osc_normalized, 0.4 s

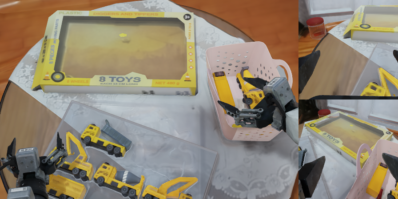R 447 -233 243, 83 37 -42, 42 -90 5, 84. L 537 221 118, 95 -13 -29, -14 -99 -3, 101. Camera 99 71 931, 48 -15 -86, -30 -95 0

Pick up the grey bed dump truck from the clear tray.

[0.066, 0.246, -0.141, -0.077, 0.126, 0.108, -0.36, 0.000, 0.000, 0.000, 0.000, 0.000, 0.000, -1.00]
